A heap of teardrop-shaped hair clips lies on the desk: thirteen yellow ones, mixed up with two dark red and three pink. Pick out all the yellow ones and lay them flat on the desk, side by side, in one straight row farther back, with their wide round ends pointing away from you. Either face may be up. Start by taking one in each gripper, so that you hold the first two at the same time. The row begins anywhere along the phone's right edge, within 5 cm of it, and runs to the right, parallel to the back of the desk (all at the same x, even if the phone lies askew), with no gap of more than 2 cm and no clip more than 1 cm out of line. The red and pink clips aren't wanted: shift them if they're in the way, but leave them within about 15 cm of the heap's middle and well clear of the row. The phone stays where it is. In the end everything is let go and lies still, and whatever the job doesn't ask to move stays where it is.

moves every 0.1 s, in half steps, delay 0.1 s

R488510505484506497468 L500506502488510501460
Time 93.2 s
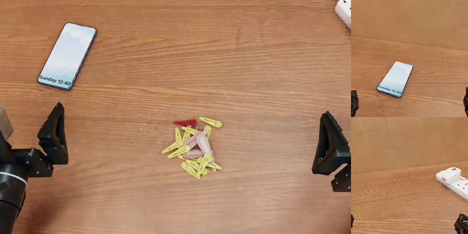C563 R556630312492508599598518507095 L438632319504512599599488497096

R475520512467510495468 L500510504476522504460
R469520519459518493485 L505510508468534507462
R480498526463530491500 L521486508473546508480
R483498532465536493500 L531480510477554510491
R481502536466538497500 L529480512479556512500
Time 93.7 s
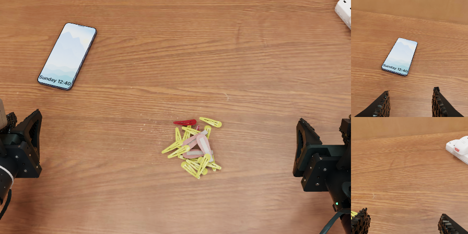C563 R545640314492541591599512503064 L435640319513539591599488491037

R471506538468538501500 L525482514481556516500
R459506541470536504500 L520482518483554517500
R471490535487528507500 L515474517497542516500
R465490537487526511500 L508474519499538518500
R453498540481524512500 L502480520493538519500
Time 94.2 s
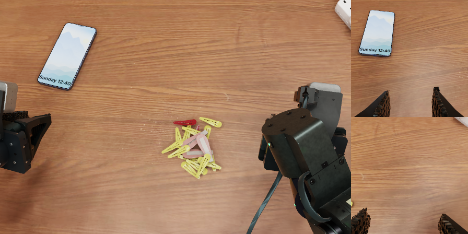C563 R538648318508565576599505486064 L437644320533558575594488468037

R451494538485518511500 L498476524499532516500
R445506537481518514500 L494482527497534518500
R435508537477518514500 L496488522494536521500
R439506537483514515500 L492480527499530518500
R435512535479514518500 L492488527498532520500
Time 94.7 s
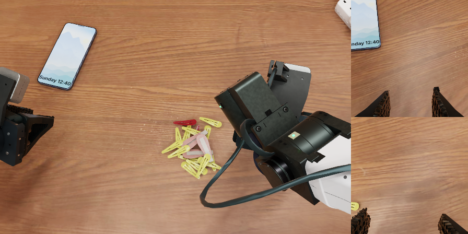C563 R529654324514580559597501476064 L437647321541571557587488453037

R431516534471516516500 L492492529494536525500
R439510533479512516500 L490492529498528522500
R437514533478514520500 L488496529498532524500
R436518531471514518500 L488500527492534527500
R442514531479512518500 L490496529498528522500
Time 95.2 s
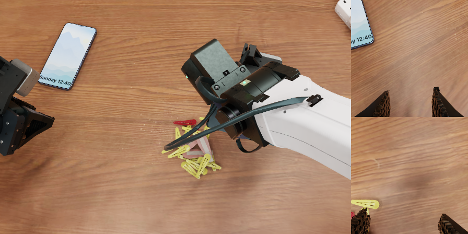C563 R519659327513591539595500470064 L436649322542581541578490439037

R446514527477512518500 L488498529498530524500
R452510526475514518500 L488498525494532525500
R452508532479514518500 L488500527496530522500
R458512526477512518500 L488500527498528524500
R464510521477512518500 L490498523498526522500
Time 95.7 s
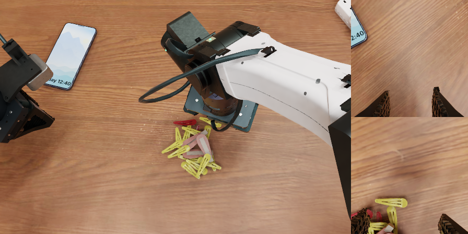C563 R511662330508597521593501464064 L435652324538589526568493427037

R466512523479512518500 L490498525498524520500
R470510521483510515500 L490498523499522518500
R477504516491508511500 L492494521501516514500
R483500513497506508500 L492496523499522518500
R489496513500504506500 L492500525494528523500
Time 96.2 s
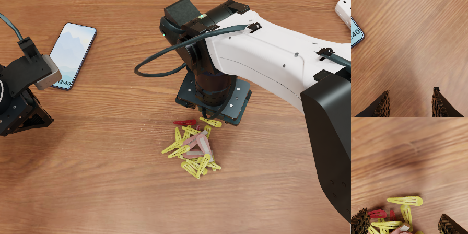C563 R507665331501599510592503461064 L434653325531593517559495420037

R493498515 L492500525496526522500
R493496515 L490502525496530526500
R495496514 L488502523494534531500
R495498512 L490500523498528524500
R498500506 L490496521501518516500
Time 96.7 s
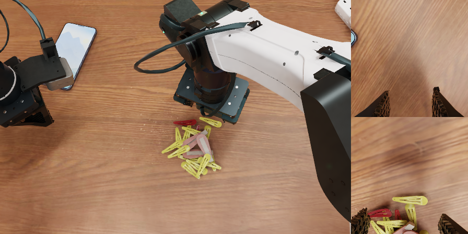C563 R506664333500599511592504460064 L434656326519598505544496410037

L491492517503510508500
L495490518504506504500
L497492518504506502500
L499492518504504502500
L501494514
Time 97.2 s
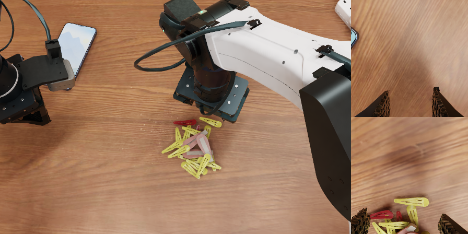C563 R506664333500599511591504459064 L432655328516599505541498409037

L501496508
L500498504
hold
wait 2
R502514502500508500493
R502528502500514500493
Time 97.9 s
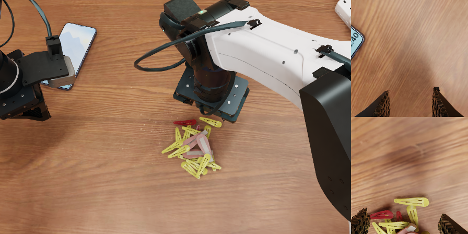C563 R506664333500599510591504459061 L432654329516599506540499408037

R506538496498512498500
R507544489494508497500
R511534485494504495500
R511526485494502495500
R509516487
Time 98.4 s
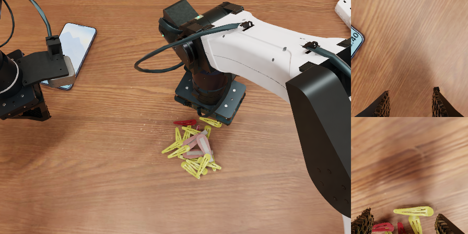C563 R506669334501600509589503454057 L432654329516599506540499408037

R509514489
R509514489
R509514489
R511522485496500496500
R509526487494500495500
R507526491494500495500
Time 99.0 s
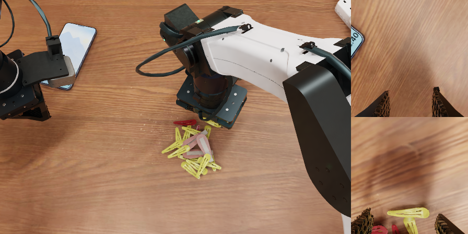C563 R507671332502600507589501454057 L432654329516599506540499408037

R505522494496500496500
R506516496498500496500
R506516496498500496500
R505518494496500496500
R505520494
R505520494
R505520494
R505520494
R505520494
R505520494
R505520494
R505520494
R505520494
R505520494496500496479
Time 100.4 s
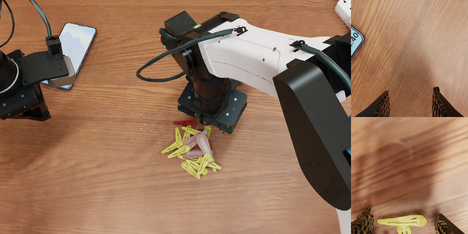C563 R507674331504600504589499454057 L432654329516599506540499408037

R505520494496500496479
R509520491496500494489
R509518491496500494493
R509518491496500494493
R509520491496500494493
R506492500502500498490
R500466506508500503490
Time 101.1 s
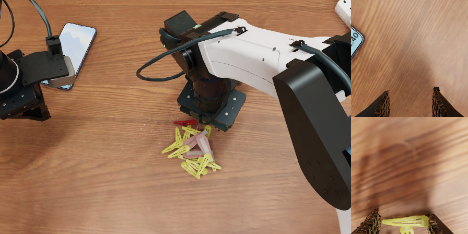C563 R507674331503600505589500454044 L432654329516599506540499408037

R499440508512500505490
R499412510519500508490
R499418510519500508490
R501438508515500507490
R504468500506500502490
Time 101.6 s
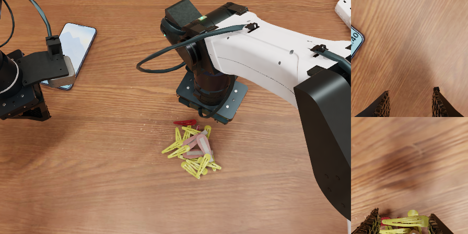C563 R506665333498599512588507454044 L432654329516599506540499408037

R506482498
R506480500
R504480500
R502480502
R502482502
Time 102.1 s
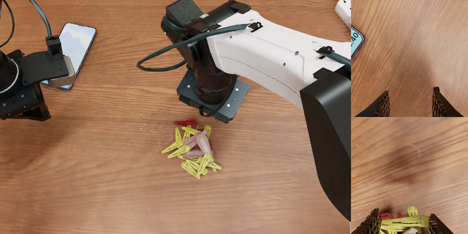C563 R506664333499599512588507454044 L432654329516599506540499408037

R502488502
R502496500
hold
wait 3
R502496504500484500490 L525506492
R505490510498466498490 L553512486
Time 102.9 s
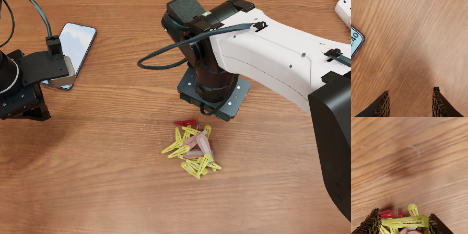C563 R507663333499599513589507454044 L433654329516599506540499408037

R505486514498456498490 L574518474500498498500
R498480520500452502490 L579522463
R486476527502454504490 L569516462502492498500
R484480527502456506490 L569514466502492500500
R484488527502456506490 L569516464502490500500
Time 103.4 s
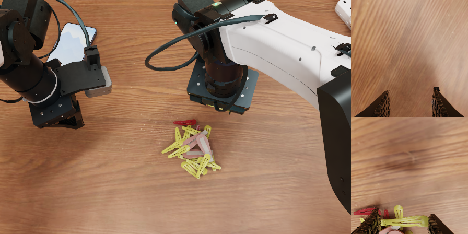C563 R510661334499599511597503476044 L450658325518598506537499407037

R486494527500458504490 L573520462500490500500
R486496521500466504490 L546514468500490502500
R484502523498466504490 L546508470500490502500
R488508521496464504490 L554506472502490502500
R488510527496460504490 L569506466504492500500
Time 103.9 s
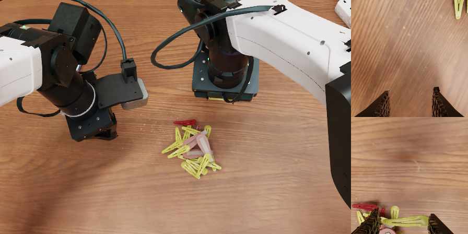C563 R511659337497599511600503496044 L465660321518598507537500407037

R488512521496468502490 L544506472502490502500
R488514521496466502490 L542510472500488502500
R488512523496462502490 L548512472502490502500
R490512527496460502490 L556516471502492502500
R492514531496454502490 L554532470500490502500
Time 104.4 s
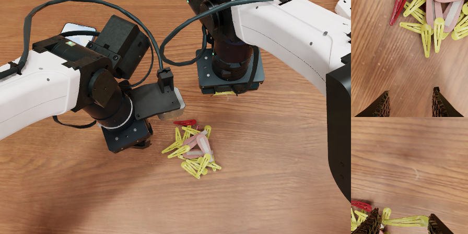C563 R513658340497599510599502515044 L479660317521597510537501407037

R493514535496448502490 L552550472498490504500
R490514527496456502490 L530548473497490506500
R490514529498454502490 L500536476495490508500
R490514531496448502490 L485522487497490506500
R493514537496442502490 L483518491498494506500
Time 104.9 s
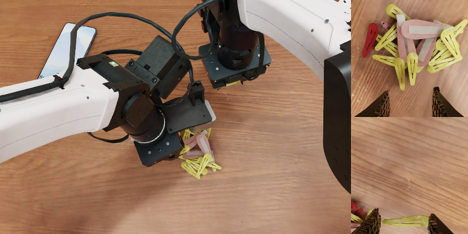C563 R515658344497600508592500539044 L488664314521597510540501408037

R495516541496438502490 L483518491498496506500
R495516539498436504490 L485518491
R495516539498436504490 L487514491
R495516535498436504490 L492508495
R493518537498436504490 L496504496
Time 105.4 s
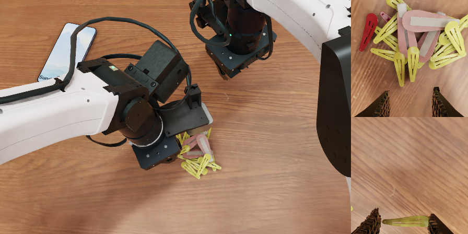C563 R518658351496600506573499568044 L486666313519598510542501409037

R493518535498434504490
R493518535498434504490
R493518533498434504490
R492518531498436504490
R490530527498438504490
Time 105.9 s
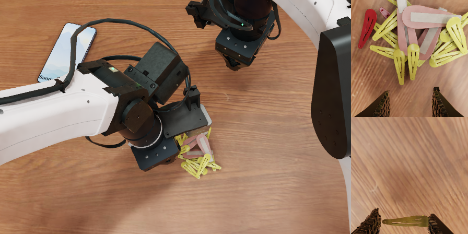C563 R521658356496600505544498590044 L486666313518598510542501409037

R490538523498444504490
R488544519496452504490
R485536513497466506490
R485532513497472506490
R485530513498474506490
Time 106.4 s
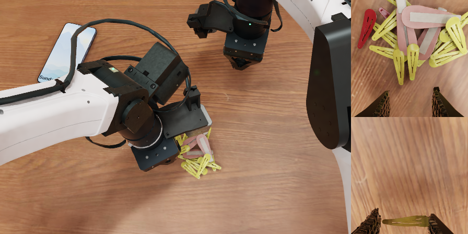C563 R522661358496600503521498598044 L486667313518598510542501409037

R485536515498472506490
R485540515498472506490
R485540517497472506490
R485536513497480506490
R483528511497486508490
